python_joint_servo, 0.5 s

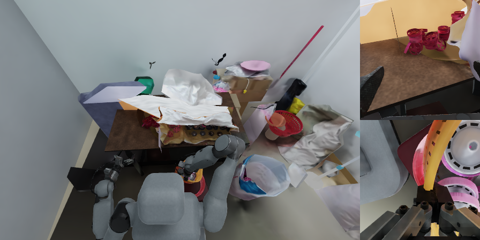R joints 64 71 -125 124 109 -26 0, 282 -101 -15, -6 8 -100, 95 -31 -8, 3. L joints 97 -64 -72 -135 -38 32 25, 423 341 212, 95 -22 -24, -23 -97 -2, 100. Camera -77 -66 1216, 63 1 -78, 1 -100 -1
right.servo_j([1.111, 1.240, -2.190, 2.166, 1.902, -0.455, 0.006])
right.gripper.move(0.003)
left.servo_j([1.695, -1.124, -1.255, -2.353, -0.667, 0.564, 0.438])
left.gripper.move(0.100)

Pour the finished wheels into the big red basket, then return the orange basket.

right.servo_j([0.917, 1.317, -2.083, 2.103, 2.139, -0.364, 0.165])
right.gripper.move(0.000)
